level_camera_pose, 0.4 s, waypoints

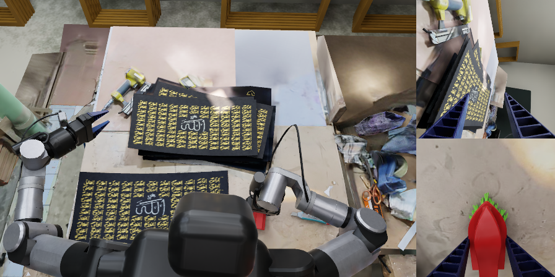R 202 1133 216, 0 100 0, 98 0 -18, 52. L -382 958 540, 58 32 75, 21 -95 24, 55. Camera 1156, 0 90 43, 100 0 0
R550783304500600500598500482052 L405739385558532575521405524055

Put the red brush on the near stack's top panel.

R549771304500600500598500482011 L405739385558532575521405524057
